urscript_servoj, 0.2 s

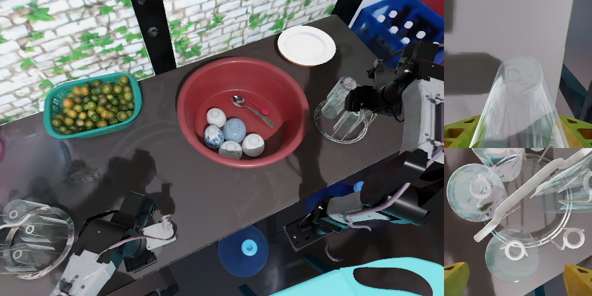R joints -48 86 82 -66 -5 -14, 234 -546 202, 29 -19 -94, -54 -84 0, 73. L joints -41 75 53 -70 0 49, 150 184 103, -1 2 -100, -100 -1 0, 53. Camera 41 4 808, 37 -17 -91, -41 -91 0
servoj([-0.8371, 1.4952, 1.4248, -1.1522, -0.0822, -0.2480]) # right
rq_move(56) # right
servoj([-0.7107, 1.3030, 0.9296, -1.2194, -0.0032, 0.8536]) # left
rq_move(112) # left

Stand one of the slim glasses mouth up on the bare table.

servoj([-0.8392, 1.4964, 1.4218, -1.1622, -0.0862, -0.2517]) # right
rq_move(59) # right
rq_move(138) # left
